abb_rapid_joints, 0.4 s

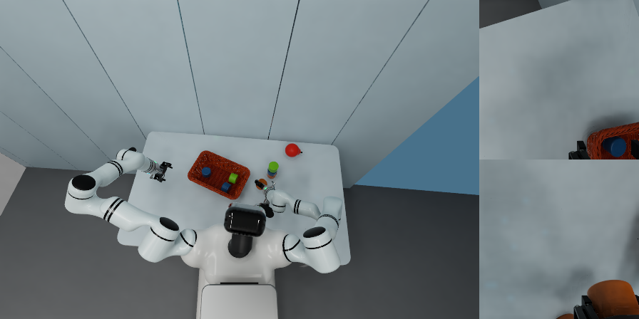R joints 38 99 -154 -87 4 51 -65, 390 -106 64, 56 15 -81, 30 88 37, 51. L joints -38 -33 -31 -94 -113 40 104, 350 369 233, 27 -13 -95, 86 -41 30, 61. Camera -123 7 1336, 46 1 -89, 6 -100 2
T_ROB_R: MoveAbsJ [37.6,99.3,-153.9,-87.1,4.3,51.3,-64.9], vmax, fine, tool0;
T_ROB_R: g_MoveTo 50.9;
T_ROB_L: MoveAbsJ [-38.2,-32.7,-31.1,-93.9,-112.9,40.0,104.4], vmax, fine, tool0;
T_ROB_L: g_MoveTo 60.6;

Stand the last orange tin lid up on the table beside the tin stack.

T_ROB_R: MoveAbsJ [36.8,101.9,-160.9,-79.8,-10.7,47.6,-67.7], vmax, fine, tool0;
T_ROB_R: g_MoveTo 10.2;
T_ROB_L: g_MoveTo 62.0;
